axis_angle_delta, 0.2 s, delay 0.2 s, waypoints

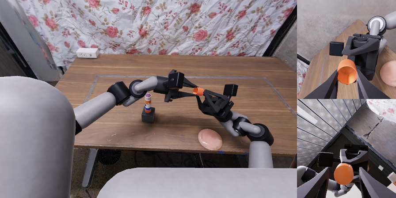R 426 -120 214, 25 73 63, 70 32 -64, 43. L 427 -92 222, -6 -98 -17, -78 16 -61, 25. Base. Camera 63 61 561, 69 0 -72, 0 -100 0

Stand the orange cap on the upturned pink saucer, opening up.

right position: 0.0 -7.0 -1.0; rotation: -0.93 -0.18 -0.31 13.9; gripper: 5.1
left position: -1.0 -2.0 -2.0; rotation: 0.97 0.19 0.15 8.6; gripper: 0.0
base: 0.0 0.0 0.1
